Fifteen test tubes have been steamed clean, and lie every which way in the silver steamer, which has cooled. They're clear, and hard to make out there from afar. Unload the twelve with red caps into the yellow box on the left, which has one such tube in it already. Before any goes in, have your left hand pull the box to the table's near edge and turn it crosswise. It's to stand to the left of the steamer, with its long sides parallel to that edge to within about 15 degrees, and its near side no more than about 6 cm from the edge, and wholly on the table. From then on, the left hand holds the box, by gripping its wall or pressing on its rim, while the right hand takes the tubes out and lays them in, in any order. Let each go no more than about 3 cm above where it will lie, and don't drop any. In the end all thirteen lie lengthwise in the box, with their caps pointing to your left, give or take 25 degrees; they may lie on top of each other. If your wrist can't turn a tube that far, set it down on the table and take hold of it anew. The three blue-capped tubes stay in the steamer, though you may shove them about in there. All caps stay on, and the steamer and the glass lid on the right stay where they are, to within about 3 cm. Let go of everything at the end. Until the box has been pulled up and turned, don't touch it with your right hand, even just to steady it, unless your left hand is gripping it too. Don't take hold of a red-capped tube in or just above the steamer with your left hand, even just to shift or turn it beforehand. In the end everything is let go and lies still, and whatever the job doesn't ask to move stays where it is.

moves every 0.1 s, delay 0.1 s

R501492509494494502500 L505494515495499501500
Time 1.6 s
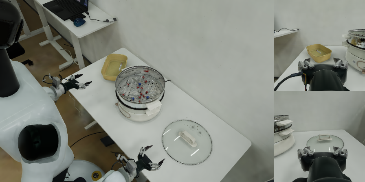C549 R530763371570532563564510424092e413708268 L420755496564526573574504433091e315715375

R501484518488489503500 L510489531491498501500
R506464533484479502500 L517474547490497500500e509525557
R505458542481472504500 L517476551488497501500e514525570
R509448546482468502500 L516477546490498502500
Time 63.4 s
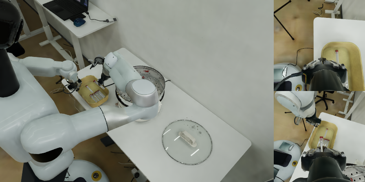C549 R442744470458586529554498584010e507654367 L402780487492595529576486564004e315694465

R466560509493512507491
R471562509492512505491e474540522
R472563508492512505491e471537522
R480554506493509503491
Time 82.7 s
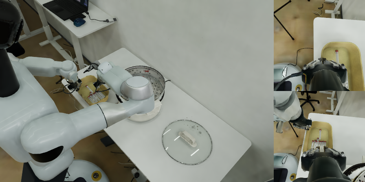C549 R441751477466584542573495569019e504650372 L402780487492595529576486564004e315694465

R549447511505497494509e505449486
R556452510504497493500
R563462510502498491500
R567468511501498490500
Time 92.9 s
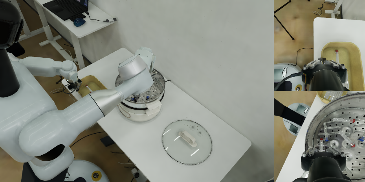C549 R500751443485597483538522590024e500631377 L402780487492595529576486564004e315694465

R496507499500502501491
R498506499500501500491
R499505499500500500493
R499503498
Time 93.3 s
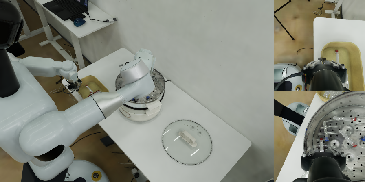C549 R500753443485597483539522589016e501634376 L402780487492595529576486564004e315694465

R499502498500500501486
R499501498500500501486
R499501498500500500492
R499501498500500500491
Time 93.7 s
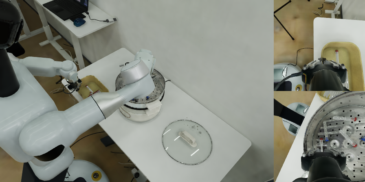C549 R500753443484597483539522589010e501635376 L402780487492595529576486564004e315694465

R499501499499500500491
R499501499
Re502503498
Re503503497
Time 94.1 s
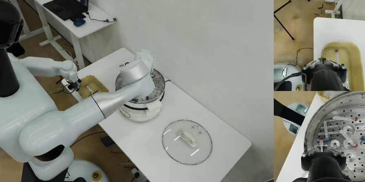C549 R499753442485597482539522589010e501635376 L402780487492595529576486564004e315694465

hold
hold
hold
R498486503502501501491
R495471507503502502491
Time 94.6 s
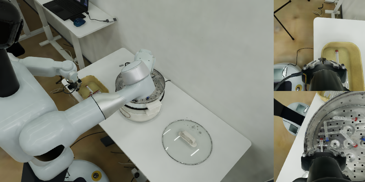C549 R499753442484597483539522589010e502635375 L402780487492595529576486564004e315694465

R486454516509505505492
R478447523514507507492
R468448525515508509491
R461452526515509510491e514495468
